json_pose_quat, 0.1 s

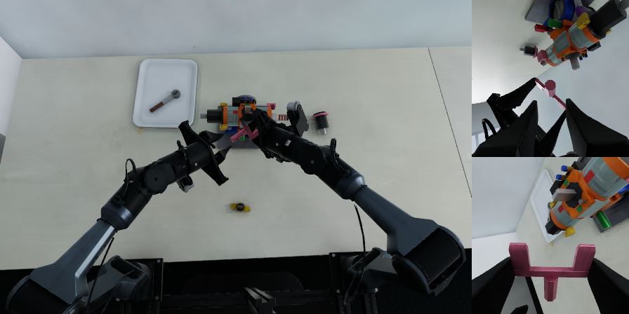R 338 -16 245, 58 57 -58, -40 -42 -81, 69. L 292 56 264, 54 -62 -56, 82 55 18, 32. Camera -5 42 993, 34 -2 -94, -3 -100 1
{"right": {"position": [0.338, -0.016, 0.245], "rotation": [0.421, -0.824, 0.334, -0.180], "gripper": 0.069}, "left": {"position": [0.292, 0.056, 0.264], "rotation": [0.444, 0.452, 0.760, -0.145], "gripper": 0.032}}

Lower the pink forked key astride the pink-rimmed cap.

{"right": {"rotation": [0.421, -0.824, 0.333, -0.180], "gripper": 0.029}, "left": {"position": [0.292, 0.056, 0.263], "rotation": [0.444, 0.453, 0.759, -0.145]}}
